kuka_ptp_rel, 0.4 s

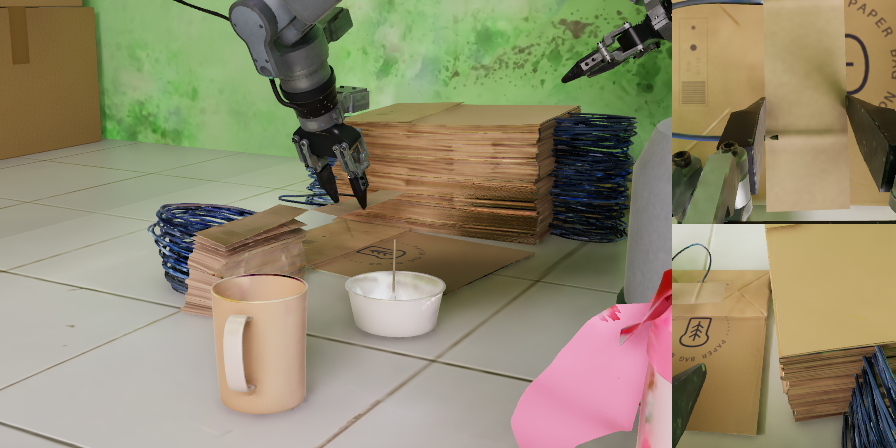R joints -113 71 28 123 12 -15 2, 308 -210 236, 81 14 -57, 17 -99 0, 101. L joints 30 -69 20 -60 13 17 57, 495 36 82, 6 -48 -87, -100 -8 -2, 43. Camera -311 948 341, 65 -72 -23, -74 -67 0

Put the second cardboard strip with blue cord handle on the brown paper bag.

L: PTP_REL {A1 -1.21, A2 -3.93, A3 1.02, A4 8.21, A5 0.68, A6 -3.87, A7 -1.72}
L: GRIP(32.4)
